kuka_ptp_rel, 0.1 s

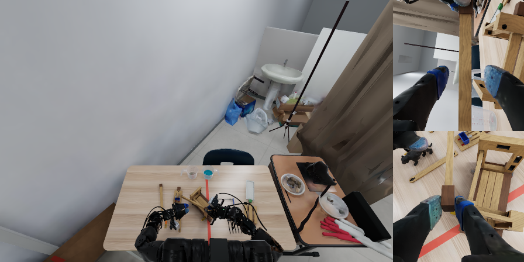R joints 16 35 -43 108 43 15 -44, 260 18 181, 32 72 -62, 87 -48 -11, 13. L joints -17 -47 46 54 24 31 -74, 270 132 172, 34 -94 1, -15 -7 -99, 39. Camera -109 75 1221, 70 2 -71, 3 -100 1

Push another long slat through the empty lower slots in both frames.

R: GRIP(0.0)
L: PTP_REL {A1 -0.04, A2 0.05, A3 -0.04, A4 -0.16, A5 -0.07, A6 0.01, A7 -0.18}
L: GRIP(39.2)
